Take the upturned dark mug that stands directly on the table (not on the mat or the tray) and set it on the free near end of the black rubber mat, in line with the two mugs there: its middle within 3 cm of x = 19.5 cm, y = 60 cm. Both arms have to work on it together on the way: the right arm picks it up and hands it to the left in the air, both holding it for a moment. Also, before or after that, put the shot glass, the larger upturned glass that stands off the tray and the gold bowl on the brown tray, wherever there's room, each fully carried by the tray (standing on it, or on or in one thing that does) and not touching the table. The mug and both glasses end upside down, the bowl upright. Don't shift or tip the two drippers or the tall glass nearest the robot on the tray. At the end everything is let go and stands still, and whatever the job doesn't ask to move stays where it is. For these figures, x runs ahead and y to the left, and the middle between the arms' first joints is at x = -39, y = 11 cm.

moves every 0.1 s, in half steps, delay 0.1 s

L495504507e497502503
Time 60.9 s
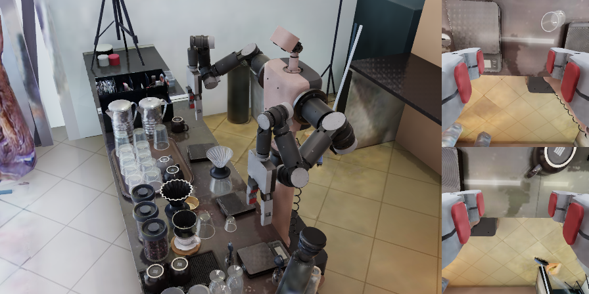C534 R469780746500600504467497594104e484726771 L540776542500600500465500594103e569723531

L479510524503496499500e487504512
L460522545505490498500e475508527
L445534563503488497500e466514541
L430544577501486498500e459516555
L419550583497484501500e457518565
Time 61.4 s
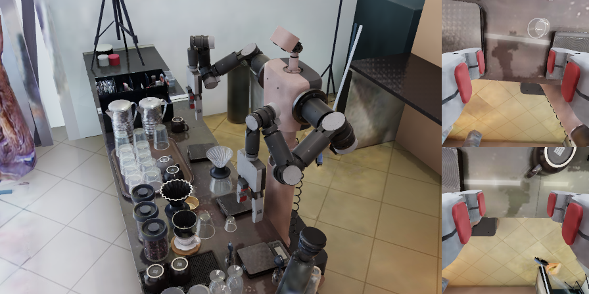C534 R469780746500600504467497594105e484726771 L528783554502600502456499590106e563725540

L409552586492486505500e458516576
L400552587488488510500e459514583
L394546581484490515500e464510589
L391534584484494522500e469508591
L389518579482498527500e476504589
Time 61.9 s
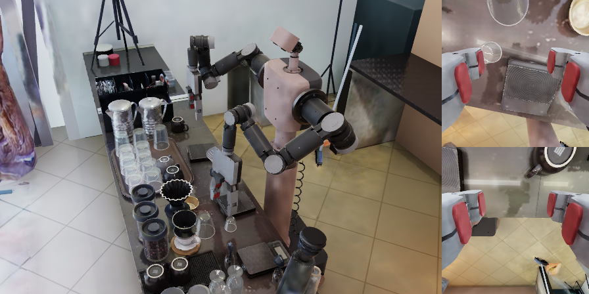C534 R469780746500600504467497594105e484726771 L500796576489599489445503583106e553728560

L392500576483502530500e482498585
L403486574485504529500e488494574
L419478564489504526500e492492563
L437476552490506522500e496494547
L463484531495504513500e499496527
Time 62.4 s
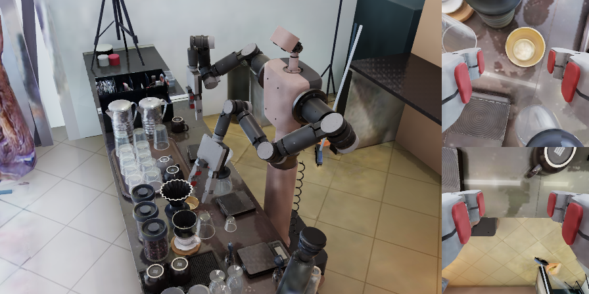C534 R469780746500600504467497594104e484726771 L475793593465591477447501585106e550728578

L487494512e500498511
L499498504
hold
hold
hold
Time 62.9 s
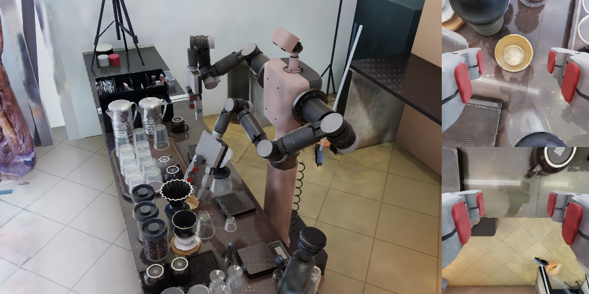C534 R469780746500600504467497594104e484726771 L474792595462590477448500585106e550728580

hold
hold
hold
hold
hold
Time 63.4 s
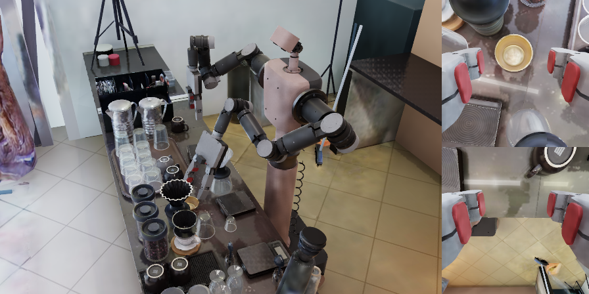C534 R469780746500600504467497594104e484726771 L474792595462590477448500585106e550728580

hold
hold
hold
hold
hold
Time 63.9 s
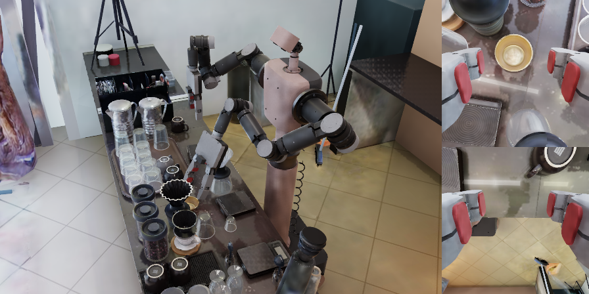C534 R469780746500600504467497594105e484726771 L474792595462590477448500585106e550728580

hold
hold
hold
hold
hold
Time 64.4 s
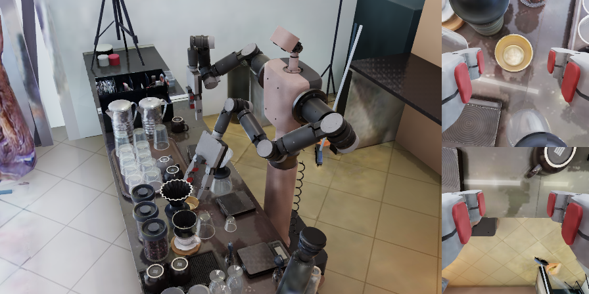C534 R469780746500600504467497594105e484726771 L474792595462590477448500585106e550728580

hold
hold
hold
hold
hold
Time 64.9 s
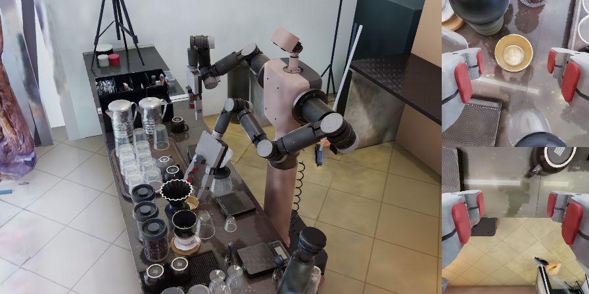C534 R469780746500600504467497594104e484726771 L474792595462590477448500585106e550728580

hold
hold
hold
hold
hold
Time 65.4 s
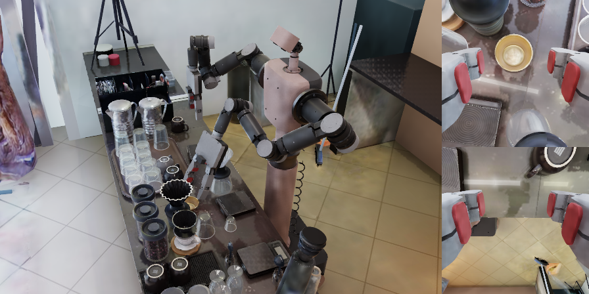C534 R469780746500600504467497594104e484726771 L474792595462590477448500585106e550728580

hold
hold
hold
hold
hold
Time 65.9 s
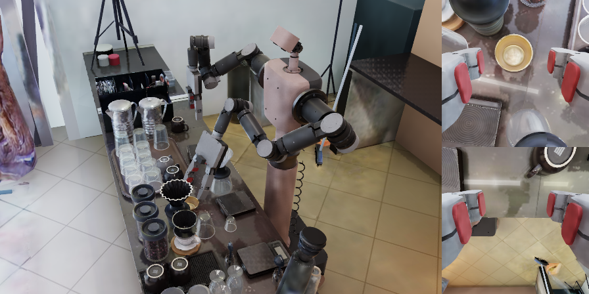C534 R469780746500600504467497594105e484726771 L474792595462590477448500585106e550728580

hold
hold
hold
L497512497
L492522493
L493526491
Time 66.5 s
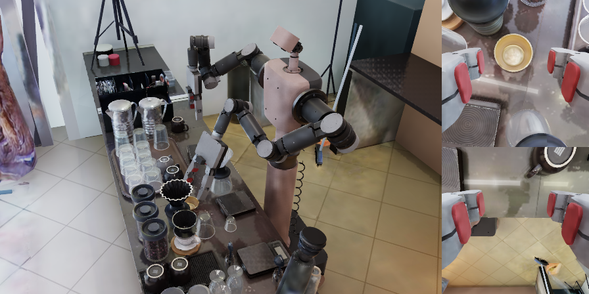C534 R469780746500600504467497594104e484726771 L473794595463590477447499585106e550729580

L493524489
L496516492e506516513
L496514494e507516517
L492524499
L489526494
